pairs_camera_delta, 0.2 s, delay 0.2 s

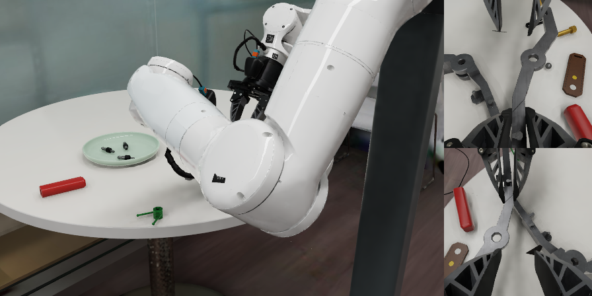R 43 -44 1045, -39 90 -16, -81 -26 52, 37. L -8 16 972, 36 40 84, 86 20 -47, 12. Camera 465, 0 -92 -39

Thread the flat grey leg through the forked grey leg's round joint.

R: position x=-78 y=-21 z=+74 rotation rx=+15.1 ry=-15.3 rz=-13.8 grip=+1 | L: position x=-117 y=+7 z=-26 rotation rx=-0.6 ry=+5.1 rz=+2.7 grip=-12
